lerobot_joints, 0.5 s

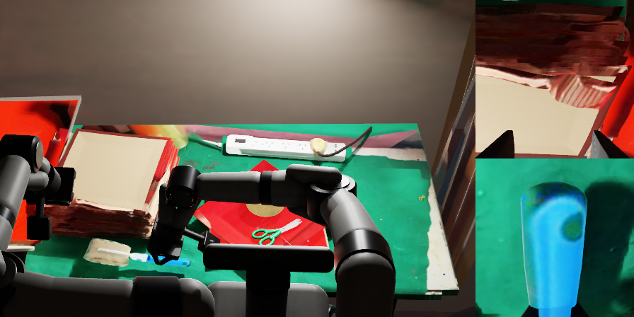R joints -71 -9 -75 -84 -113 -68 3, 322 219 32, 2 27 -96, -100 8 0, 13. L joints -104 90 -89 -99 -83 -60 2, 334 412 205, 43 0 -90, 1 100 1, 37. Camera -596 20 1227, 72 3 -70, 3 -100 0
{"right_j1.pos": -71.2, "right_j2.pos": -8.5, "right_j3.pos": -75.1, "right_j4.pos": -84.4, "right_j5.pos": -113.1, "right_j6.pos": -68.0, "right_j7.pos": 3.3, "right_grip.pos": 15, "left_j1.pos": -104.3, "left_j2.pos": 90.2, "left_j3.pos": -89.2, "left_j4.pos": -99.2, "left_j5.pos": -83.3, "left_j6.pos": -60.2, "left_j7.pos": 2.5, "left_grip.pos": 41}

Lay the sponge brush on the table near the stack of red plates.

{"right_j1.pos": -69.6, "right_j2.pos": -9.7, "right_j3.pos": -76.6, "right_j4.pos": -83.1, "right_j5.pos": -114.6, "right_j6.pos": -66.3, "right_j7.pos": 3.4, "right_grip.pos": 40, "left_j1.pos": -104.3, "left_j2.pos": 90.2, "left_j3.pos": -89.2, "left_j4.pos": -99.2, "left_j5.pos": -83.3, "left_j6.pos": -60.2, "left_j7.pos": 2.5, "left_grip.pos": 42}
